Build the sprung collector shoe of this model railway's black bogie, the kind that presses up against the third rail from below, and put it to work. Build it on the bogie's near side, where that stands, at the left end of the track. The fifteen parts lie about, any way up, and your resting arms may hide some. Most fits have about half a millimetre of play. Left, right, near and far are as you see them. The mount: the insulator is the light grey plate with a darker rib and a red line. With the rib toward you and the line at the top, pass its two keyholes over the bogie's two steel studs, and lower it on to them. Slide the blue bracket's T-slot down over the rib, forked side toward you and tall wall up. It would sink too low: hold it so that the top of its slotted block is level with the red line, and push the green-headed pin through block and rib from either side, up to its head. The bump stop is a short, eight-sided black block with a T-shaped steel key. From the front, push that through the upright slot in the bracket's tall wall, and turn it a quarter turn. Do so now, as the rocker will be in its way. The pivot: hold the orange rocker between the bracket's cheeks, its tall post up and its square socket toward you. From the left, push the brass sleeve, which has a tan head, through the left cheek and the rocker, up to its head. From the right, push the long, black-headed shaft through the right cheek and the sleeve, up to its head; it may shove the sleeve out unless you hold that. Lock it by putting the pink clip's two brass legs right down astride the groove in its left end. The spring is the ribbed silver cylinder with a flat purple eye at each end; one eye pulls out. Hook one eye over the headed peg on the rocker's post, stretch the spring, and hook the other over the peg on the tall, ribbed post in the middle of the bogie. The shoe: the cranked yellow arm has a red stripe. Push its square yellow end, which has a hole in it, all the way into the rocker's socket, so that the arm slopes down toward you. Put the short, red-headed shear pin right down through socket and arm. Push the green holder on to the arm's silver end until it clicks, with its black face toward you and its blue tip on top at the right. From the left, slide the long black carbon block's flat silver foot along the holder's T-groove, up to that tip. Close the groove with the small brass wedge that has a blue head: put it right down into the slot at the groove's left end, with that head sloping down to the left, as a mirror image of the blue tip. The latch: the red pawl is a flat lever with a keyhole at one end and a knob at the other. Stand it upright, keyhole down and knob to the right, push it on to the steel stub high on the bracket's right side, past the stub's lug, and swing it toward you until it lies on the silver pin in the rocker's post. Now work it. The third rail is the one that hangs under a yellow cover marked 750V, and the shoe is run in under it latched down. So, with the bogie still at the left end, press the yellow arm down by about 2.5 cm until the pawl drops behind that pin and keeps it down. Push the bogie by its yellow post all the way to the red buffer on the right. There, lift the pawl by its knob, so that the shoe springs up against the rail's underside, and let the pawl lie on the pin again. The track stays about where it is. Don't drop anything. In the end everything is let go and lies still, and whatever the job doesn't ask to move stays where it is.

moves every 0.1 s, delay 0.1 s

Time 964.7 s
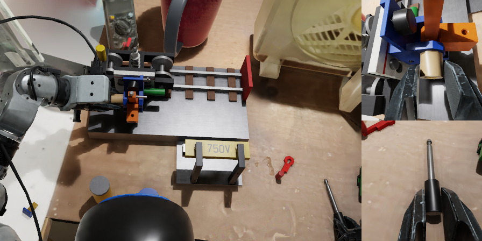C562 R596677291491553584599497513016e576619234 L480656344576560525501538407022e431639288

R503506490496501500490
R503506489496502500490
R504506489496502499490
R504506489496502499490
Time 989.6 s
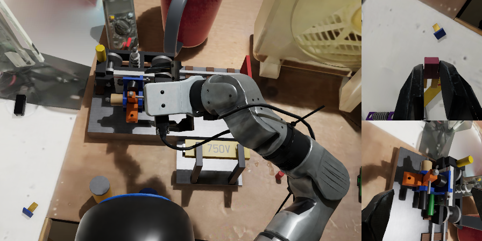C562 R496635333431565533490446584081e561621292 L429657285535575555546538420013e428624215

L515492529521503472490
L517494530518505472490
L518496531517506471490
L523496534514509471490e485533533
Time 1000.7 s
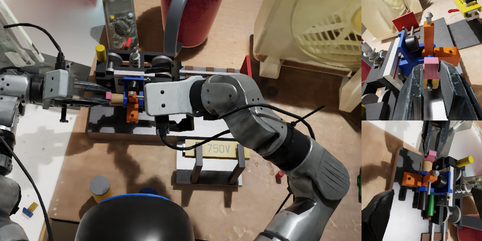C562 R496635334431565533490446584081e561621292 L477648341597524508499537407014e435642291

L500506503
L500504502
L500502501
hold
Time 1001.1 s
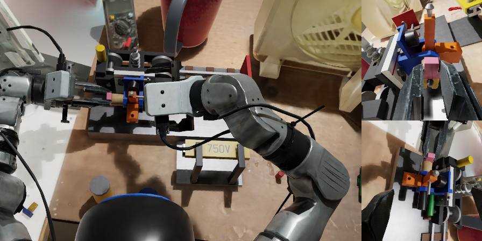C562 R496635334431565533490446584081e561621292 L477650342597524508499537407014e437642292

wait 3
L501499500
L500499500500500500514
L500499500500500500511
L500499500500500499508
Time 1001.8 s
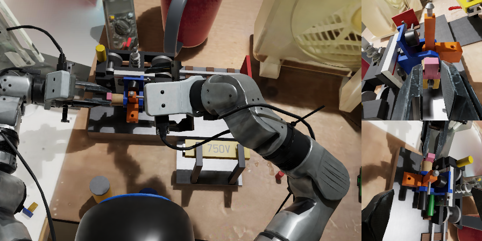C562 R496635334431565533490446584081e561621292 L477650342597524508499537407019e437642292

hold
hold
hold
hold
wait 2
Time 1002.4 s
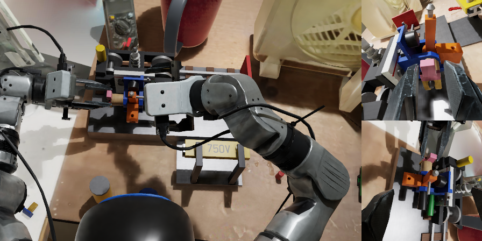C562 R496635334431565533490446584081e561621292 L478650342597524508499537407023e437642292

hold
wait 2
L493499499500498501500
L486497499500496501500
L476495497502494501514
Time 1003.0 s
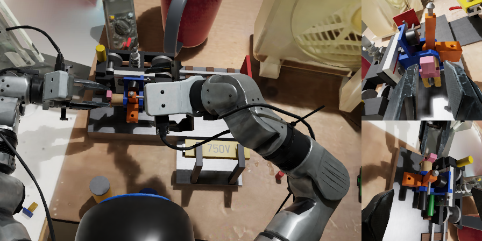C562 R496635334431565533490446584081e561621292 L476650342597524510500537407023e436642291

L471493497504493500514
L473500492514493501508
L479507488524494501500
L482510480532496504500
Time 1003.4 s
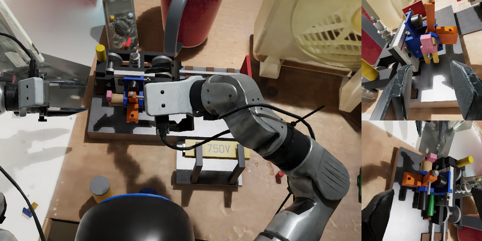C562 R496635334431565533490446584081e561621292 L465651340595524521509545411036e429643285

L482507476535498506500
L482508469534500512500
L483510465532501516500
L484515465527503522500
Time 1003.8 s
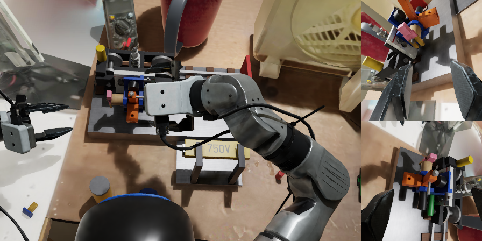C562 R496635334431565533490446584081e561621292 L457656331591523534506574433036e423647274

L486519467523504525500
L483520473517503529500
L479521477513501531500
L475516484511499532500
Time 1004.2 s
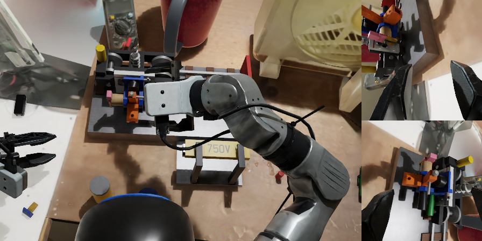C562 R496635334431565533490446584081e561621292 L451663320582541539480586453036e417644262

L471514489510497533500
L466508494509495533500
L462504496508494533500
L456499496507493533500
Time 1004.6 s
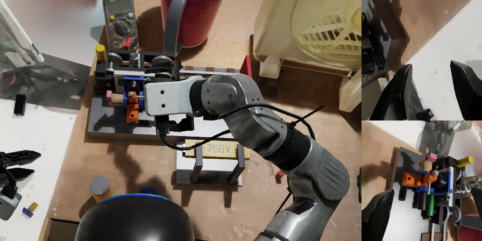C562 R496635334431565533490446584081e561621292 L440669314561565545449576460036e415639253

L453497496505492534500
L447495493503491534500
L444494491501490534500
L438494484498489532500
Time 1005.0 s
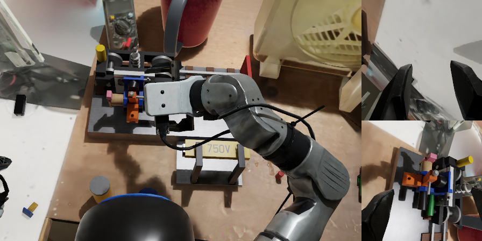C562 R496635334431565533490446584081e561621292 L424670311527581552427552457036e414637247

L435494479495488532500
L433494473492487530500
L433494470490486528500
L443494472490488523500
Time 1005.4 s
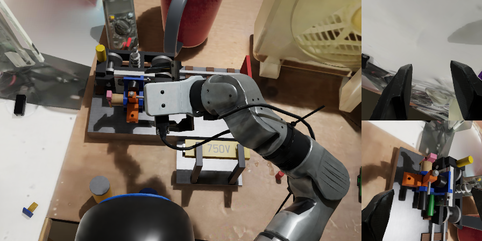C562 R496635334431565533490446584081e561621292 L404668305490587548419521445036e415636244

L453494475491490519500e500487496
L471496483493494511500e500488496
L485497492497497506500
L494498499
